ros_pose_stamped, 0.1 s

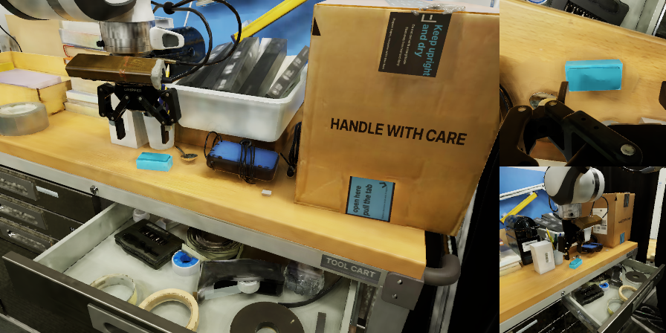R 591 110 401, 0 0 -100, -39 92 0, 87. Camera 185 -377 679, 75 45 -48, 53 -84 4
pose: {position: {x: 0.5911, y: 0.1098, z: 0.4015}, orientation: {x: 0.198, y: -0.980, z: 0.002, w: 0.001}}
gripper: {position: 0.0871}

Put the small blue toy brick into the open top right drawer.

pose: {position: {x: 0.6008, y: 0.0949, z: 0.3692}, orientation: {x: 0.223, y: -0.975, z: 0.001, w: 0.001}}
